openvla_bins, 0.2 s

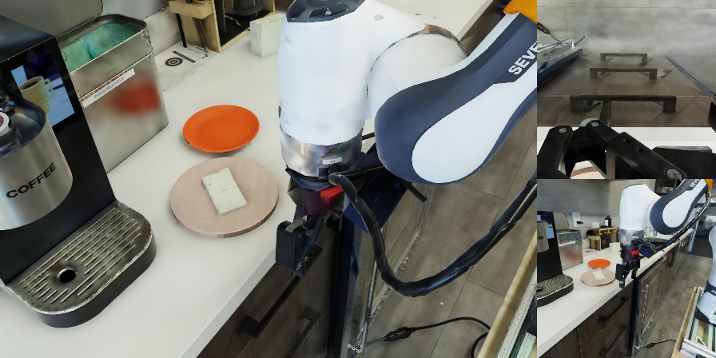R 66 96 654, 5 73 68, -58 58 -58, 88. Camera 790, -5 -73 -68

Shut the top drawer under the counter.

done
